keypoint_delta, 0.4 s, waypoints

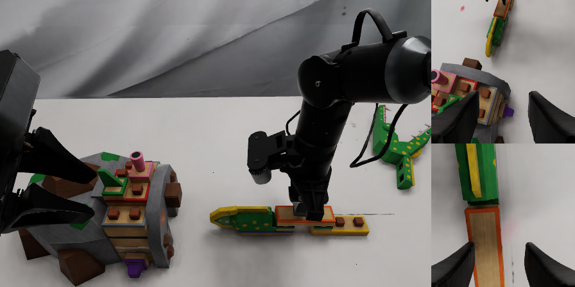R 121 399 290, -1 100 0, 11 0 99, 43. L -156 237 188, 60 77 22, 22 11 -97, 43. Camera 471, -3 68 73, 100 5 0

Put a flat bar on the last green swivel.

R558495531481499492518499509 L500500500502501496500500505
